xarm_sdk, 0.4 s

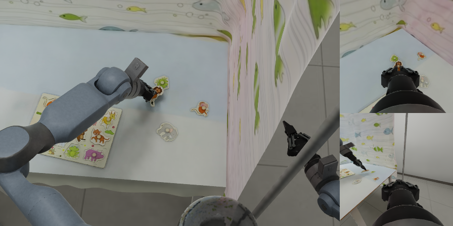R 518 -253 118, 86 40 -31, 42 -91 -1, 0. L 628 173 55, 39 -32 -86, -63 -78 0, 12. Camera -64 61 1425, 41 3 -91, 8 -100 0
right.set_servo_cartesian([518.3, -253.1, 117.6, -177.9, -72.0, 22.7])
right.set_gripper_position(0)
left.set_servo_cartesian([628.2, 173.4, 54.6, 179.7, -30.1, -38.9])
left.set_gripper_position(95)

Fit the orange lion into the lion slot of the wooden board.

right.set_servo_cartesian([518.2, -253.2, 117.5, -177.8, -71.9, 22.6])
left.set_servo_cartesian([594.6, 263.1, 56.7, 180.0, -30.3, -8.4])
left.set_gripper_position(0)
